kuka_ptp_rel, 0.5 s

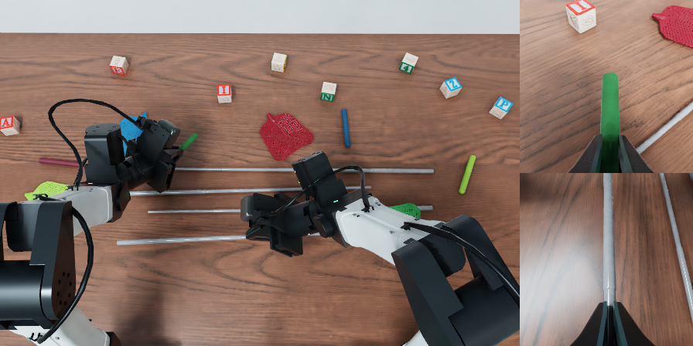R joints 28 99 44 -8 -47 -50, 240 13 72, -7 79 -61, 100 3 -8, 7. L joints 0 104 42 19 33 23, 414 172 70, 63 -51 -58, -61 -79 4, 12. Camera 3 -16 893, 41 2 -91, 1 -100 -2

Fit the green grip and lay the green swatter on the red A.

R: PTP_REL {A1 -10.34, A2 0.30, A3 3.35, A4 -14.92, A5 -3.84, A6 -15.81}
R: GRIP(1.2)
L: PTP_REL {A1 4.31, A2 -0.35, A3 5.21, A4 -18.03, A5 11.43, A6 18.45}
L: GRIP(7.6)
